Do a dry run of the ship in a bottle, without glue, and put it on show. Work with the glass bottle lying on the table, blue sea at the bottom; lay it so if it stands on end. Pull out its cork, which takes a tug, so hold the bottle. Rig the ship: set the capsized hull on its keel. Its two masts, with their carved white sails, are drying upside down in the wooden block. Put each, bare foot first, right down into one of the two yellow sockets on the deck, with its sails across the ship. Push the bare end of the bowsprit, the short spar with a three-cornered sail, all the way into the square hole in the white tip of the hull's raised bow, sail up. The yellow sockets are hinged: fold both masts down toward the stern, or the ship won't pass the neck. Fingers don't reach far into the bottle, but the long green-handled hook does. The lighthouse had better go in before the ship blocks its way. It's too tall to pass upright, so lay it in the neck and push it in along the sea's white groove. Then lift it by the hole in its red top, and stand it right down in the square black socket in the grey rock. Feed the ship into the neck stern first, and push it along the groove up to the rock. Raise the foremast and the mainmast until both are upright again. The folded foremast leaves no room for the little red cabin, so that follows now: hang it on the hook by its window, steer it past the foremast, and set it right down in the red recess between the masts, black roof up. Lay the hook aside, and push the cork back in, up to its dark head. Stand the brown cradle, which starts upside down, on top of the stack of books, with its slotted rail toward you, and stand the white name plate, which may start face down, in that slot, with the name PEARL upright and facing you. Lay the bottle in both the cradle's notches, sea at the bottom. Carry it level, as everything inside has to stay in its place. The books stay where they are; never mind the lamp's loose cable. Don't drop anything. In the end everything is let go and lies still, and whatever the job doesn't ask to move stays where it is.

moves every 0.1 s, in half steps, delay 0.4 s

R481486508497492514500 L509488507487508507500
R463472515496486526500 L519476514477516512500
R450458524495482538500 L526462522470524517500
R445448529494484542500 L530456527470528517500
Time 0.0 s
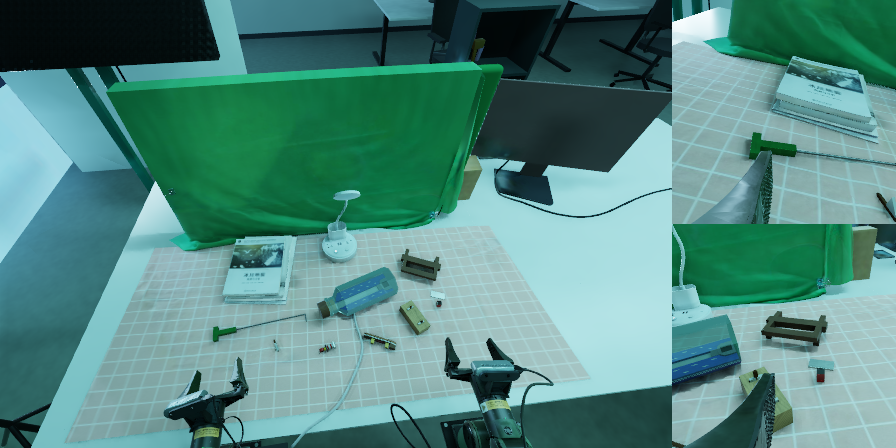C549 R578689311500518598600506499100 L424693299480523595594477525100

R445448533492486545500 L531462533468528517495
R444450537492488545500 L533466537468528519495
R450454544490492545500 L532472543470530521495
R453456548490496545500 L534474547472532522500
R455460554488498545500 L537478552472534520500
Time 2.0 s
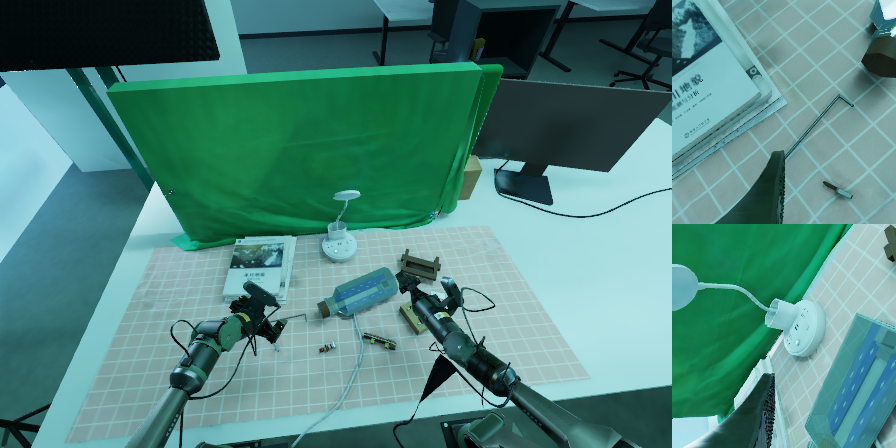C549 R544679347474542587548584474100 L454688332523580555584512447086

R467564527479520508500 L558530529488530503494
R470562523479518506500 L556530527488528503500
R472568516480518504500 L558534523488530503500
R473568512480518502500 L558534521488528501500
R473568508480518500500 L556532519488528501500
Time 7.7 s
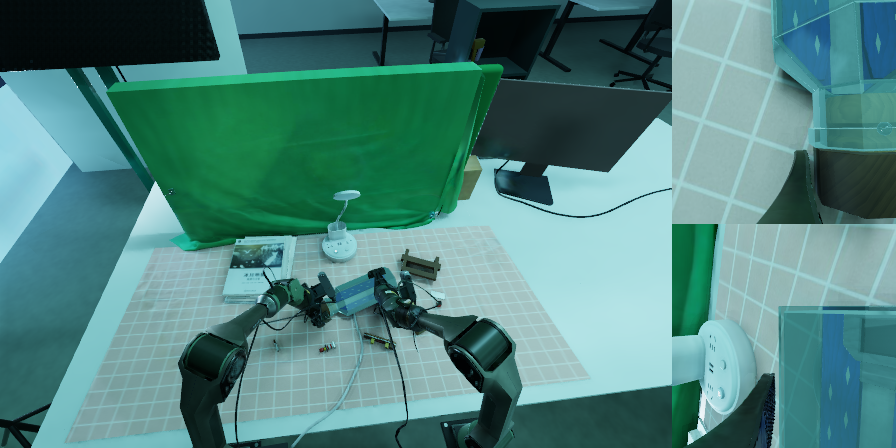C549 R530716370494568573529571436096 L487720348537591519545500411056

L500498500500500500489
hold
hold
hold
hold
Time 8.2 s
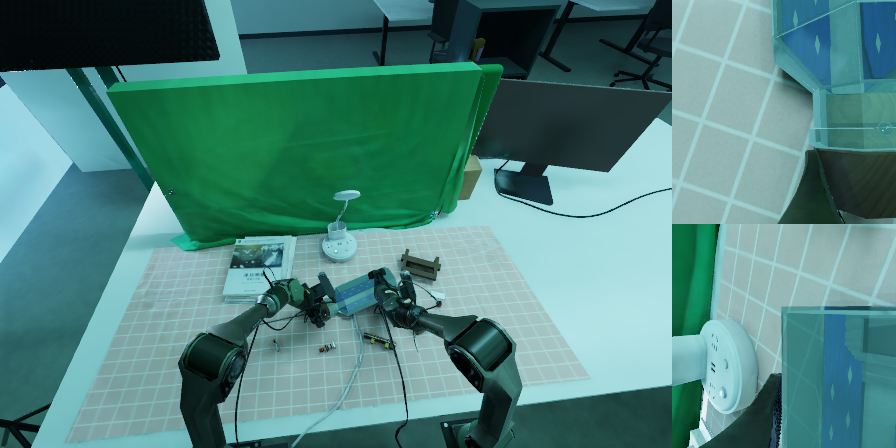C549 R530716370494568573529571436092 L487720348537591519545500411049

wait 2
L490498499
L480498496
L473498491
L467500487
L461500488
R504500500 L461500488
R504500500 L467498491
R504500502 L473500491
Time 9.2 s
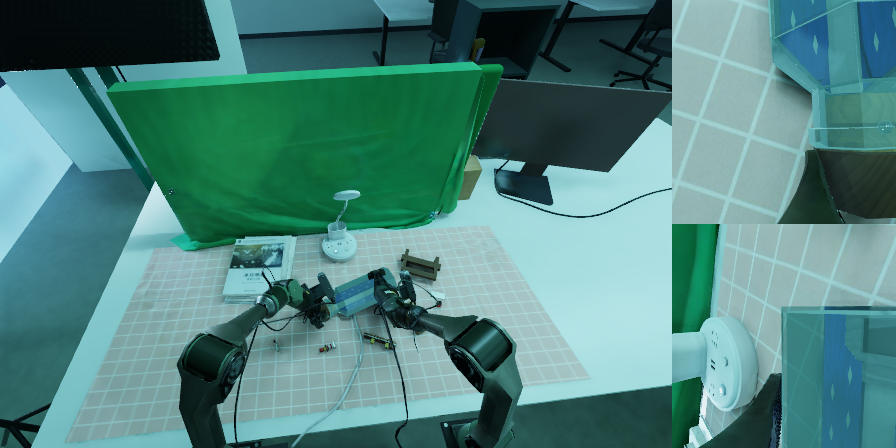C549 R530716370493568573529571436092 L486720347538591519544500410049

L478500494
L481500492
L481500492
L481500492
L484500497
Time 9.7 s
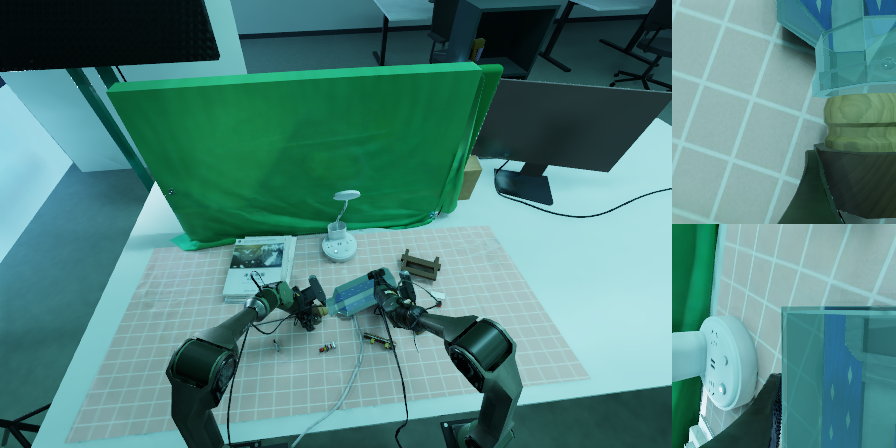C549 R530716370493568573529571436092 L480720345537591519544500410049

L490500499
L494500499
L496500500
L496500500
L496500502
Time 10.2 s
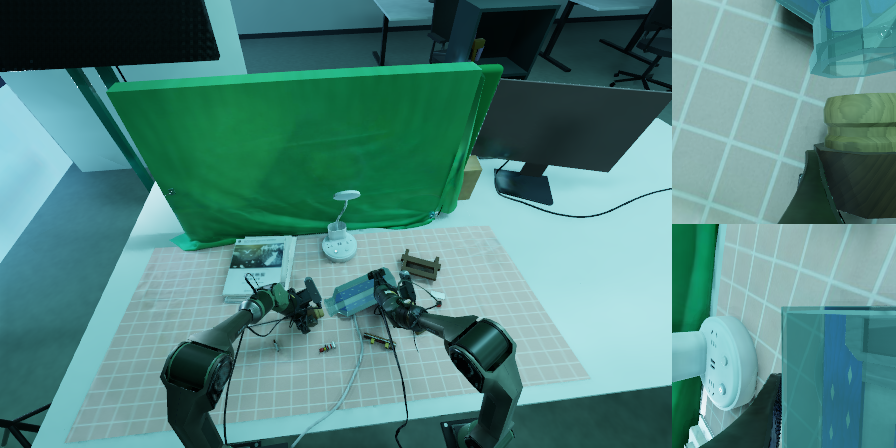C549 R530716370493568573529571436092 L477720343537591519544500410049

hold
hold
hold
hold
hold
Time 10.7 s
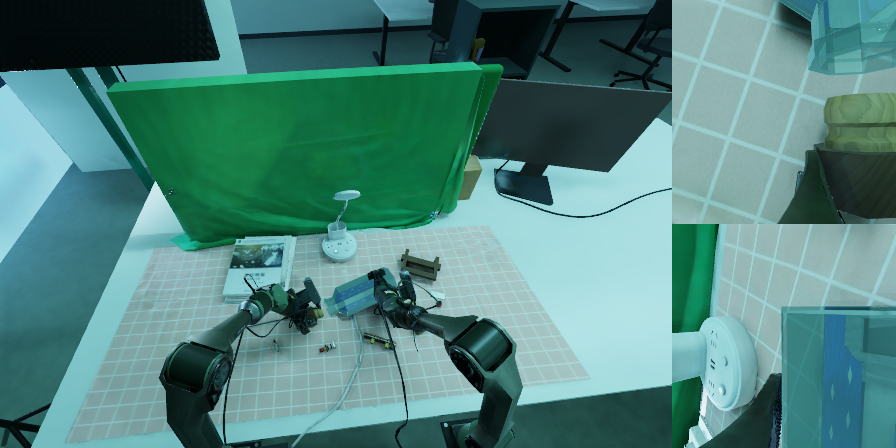C549 R530716370493568573529571436092 L477720343538591519544500410049

hold
R502500500500500500514 L473494510498500502490
R502500500500500500508 L446490521
R501488488500500500506 L453488548
R491478471500494498500 L476486570498502504490
R485470465500492498500 L498494570
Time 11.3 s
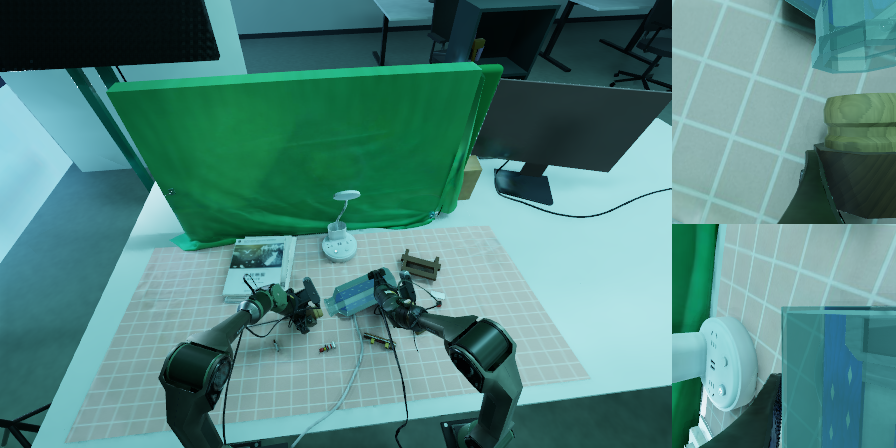C549 R530716370493568573529571436092 L476720344538591519545500411049

R484462460502490500500 L502504568494502503490
R482456456504490500500 L501510572494500503490
R482458460504490502500 L500510566493500505490
R480442460510482503500 L499522558493500505490
R476428458514476503500 L496534548493500505490
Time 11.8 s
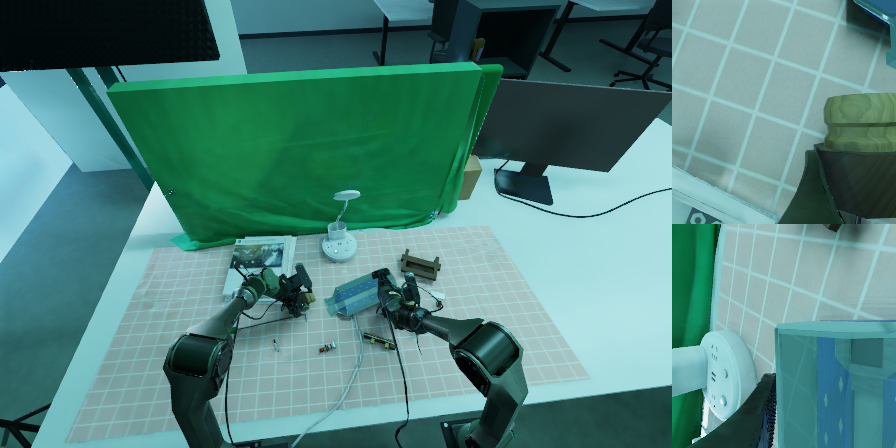C549 R534714368497569573526571434099 L470717356537590521546502411049

R469420469518464502500 L497542530494500503490
R461422482518452500500 L497544512494500503490
R457432486517444493493 L498532502
R459440484515442491493 L498518500
R466448477515444485490 L498510502
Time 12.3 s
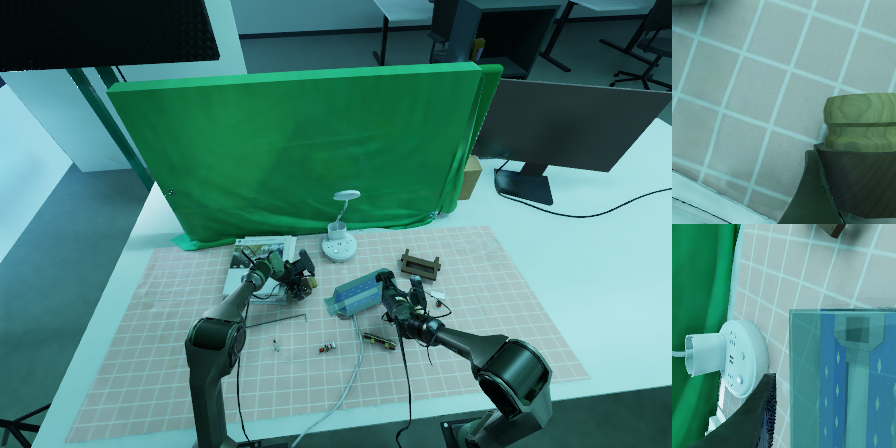C549 R534704361493565576527574439099 L471720369535591520546502411049

R472450471514444483493 L500508502
R477456464512446479490 L500508502500500502524
R484462458510446477493 L498508502500500502524
R490470453508448475490 L498508502500500502516
R497476449509450471493 L500506502
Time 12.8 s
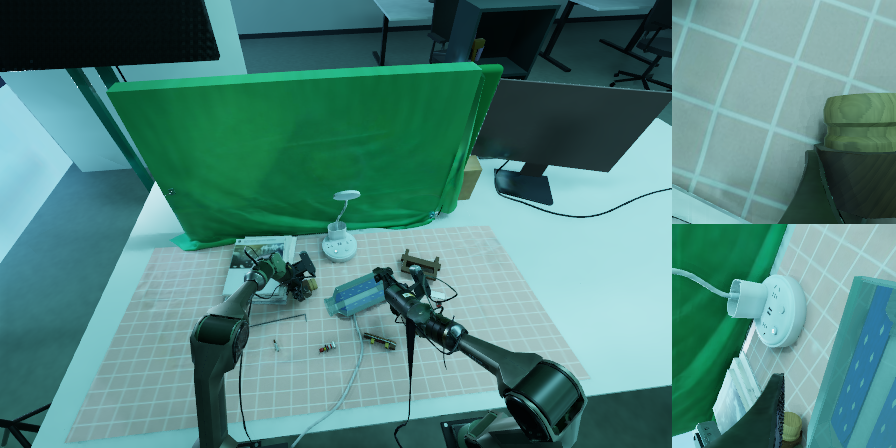C549 R531693358473557577545579458088 L471724369535592518546500411049

R505486448505454470490 L492488497
R509492451503462472493 L488472495
R508496457502468476500 L487460493
R501498466502476482500 L488462495
R503498470501478484493 L489462493
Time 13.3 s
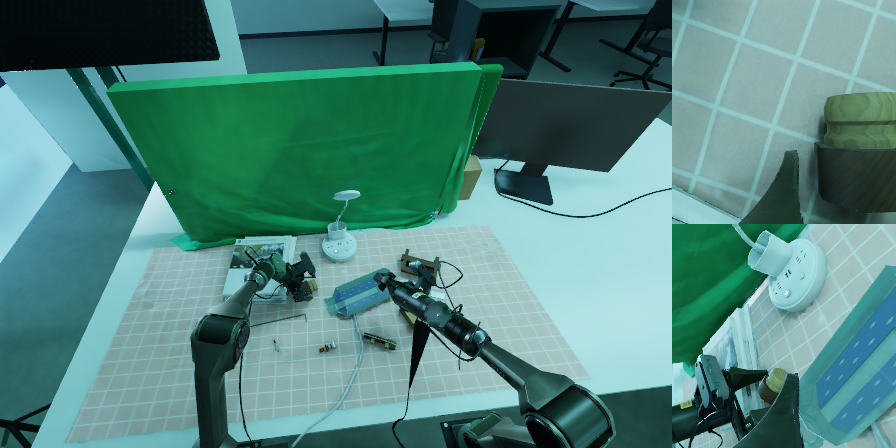C549 R531686352459557571565573479072 L470725369534592518546500411072

R505498470499480484493 L489466491
R505500470499480484500 L491468491
R505500470499482484500 L491468493
R505500472499484486500 L491468493
R506500474499484488500 L491468491
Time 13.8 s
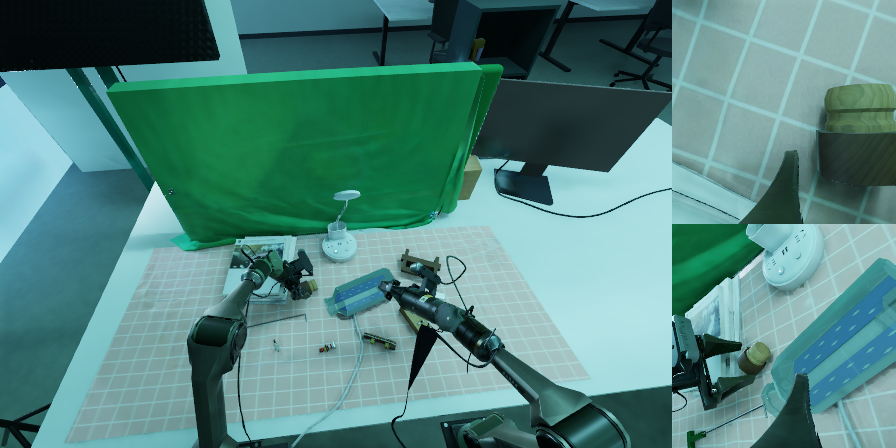C549 R534686347456562565576565490063 L468721369534592519546501411072

R506500474499484488500 L491470491
R500500478501486490500 L493476493
R496498482501488494500 L494482495
R493498485501490494500 L496484496
R493498485500490496500 L498484496
